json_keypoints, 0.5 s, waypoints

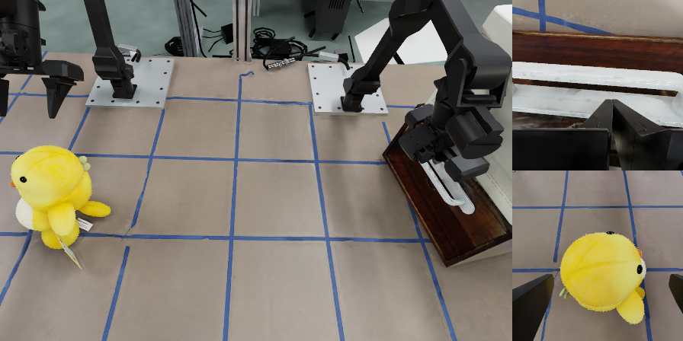R 353 -371 286, 74 1 -67, 2 -100 0, 86. L 344 463 184, 2 37 -93, -97 -24 -11, 0. Camera 728 45 690, -55 2 -83, -3 100 4
{"right": {"points": [263.4, -373.0, 365.8, 351.8, -318.6, 285.7, 353.5, -424.4, 285.6]}, "left": {"points": [341.3, 419.1, 296.0, 333.9, 460.8, 183.2, 353.2, 465.5, 185.5]}}

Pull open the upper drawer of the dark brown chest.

{"right": {"points": [263.4, -373.0, 365.9, 351.8, -318.5, 285.8, 353.6, -424.5, 285.7]}, "left": {"points": [342.1, 423.6, 280.5, 333.5, 464.8, 167.7, 352.8, 469.5, 169.7]}}
